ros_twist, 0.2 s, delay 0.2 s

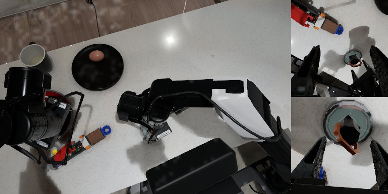R 286 -22 69, 1 1 -100, -100 -9 -2, 60. L 360 199 221, 21 -8 -97, 67 -71 21, 66. Camera 186 51 718, 29 -13 -95, -41 -91 0

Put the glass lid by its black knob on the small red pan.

right_twist: {linear: {x: 0.001, y: 0.001, z: 0.001}, angular: {x: 0.00, y: 0.00, z: 0.00}}
right_gripper: {position: 0.060}
left_twist: {linear: {x: 0.000, y: 0.000, z: 0.000}, angular: {x: 0.00, y: 0.00, z: 0.00}}
left_gripper: {position: 0.066}
